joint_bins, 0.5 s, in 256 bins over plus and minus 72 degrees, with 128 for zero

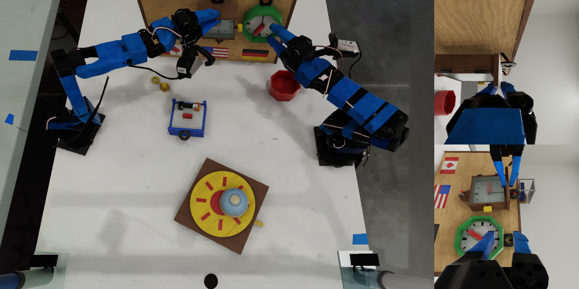R joints 48 -58 65 -7 3, 164 -135 202, 69 72 1, 0 0 100, 23. L joints -45 14 -2 -15 3, 197 -8 217, 53 -85 5, -3 4 100, 6. Camera -258 -45 623, 37 2 -93, 7 -100 0

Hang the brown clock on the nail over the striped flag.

128 128 128 128 128 51 128 128 128 128 128 0
